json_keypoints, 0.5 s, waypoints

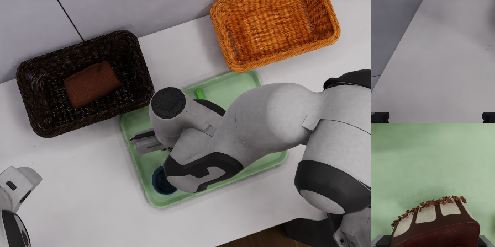R 335 42 72, -19 1 -98, -6 -100 0, 56. L 302 438 193, -2 5 -100, 50 -87 -5, 77. Camera 208 71 1427, 12 -5 -99, -32 -95 1
{"right": {"points": [358.0, 40.8, 190.2, 337.1, 80.1, 72.4, 332.4, 3.8, 72.5]}, "left": {"points": [304.7, 432.4, 312.6, 326.0, 396.0, 190.3, 278.0, 479.6, 195.2]}}

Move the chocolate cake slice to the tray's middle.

{"right": {"points": [352.1, 30.6, 204.9, 329.8, 69.6, 87.5, 324.4, -4.9, 87.6]}, "left": {"points": [304.6, 432.5, 312.6, 326.3, 395.5, 190.3, 277.6, 480.3, 195.2]}}
